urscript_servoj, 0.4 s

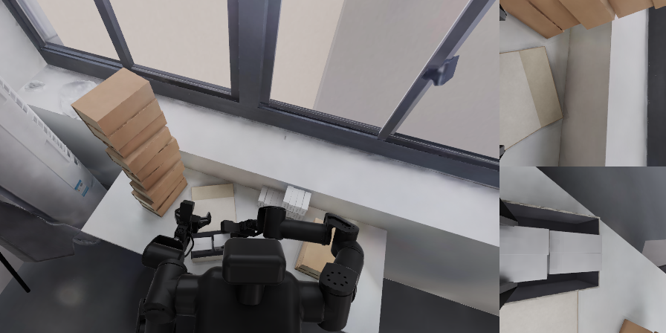R joints -54 -29 86 -115 -36 45 21, 272 115 96, -11 66 -74, 99 16 0, 52. L joints 21 13 11 -161 23 80 6, 359 235 221, 81 -9 -58, -13 -99 -4, 107. Camera -84 15 1325, 52 0 -85, 5 -100 3
servoj([-0.9447, -0.5128, 1.4978, -1.9993, -0.6252, 0.7848, 0.3694]) # right
rq_move(129) # right
servoj([0.3698, 0.2266, 0.1962, -2.8106, 0.4093, 1.3923, 0.0993]) # left
rq_move(0) # left

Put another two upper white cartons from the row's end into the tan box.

servoj([-0.9291, -0.5044, 1.5191, -1.9595, -0.5996, 0.7485, 0.3742]) # right
rq_move(155) # right
